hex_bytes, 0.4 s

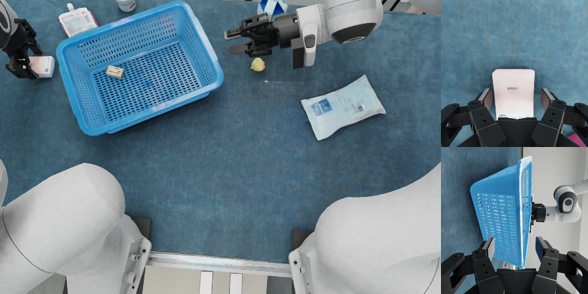R 34 698 481, -97 21 -10, -21 -98 -2, 56. L -485 777 473, -1 100 0, -3 0 100, 66. Camera 804, 0 95 30, 100 0 0

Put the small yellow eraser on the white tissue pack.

80080080080080080057D6D97D53DB7B58478D2385
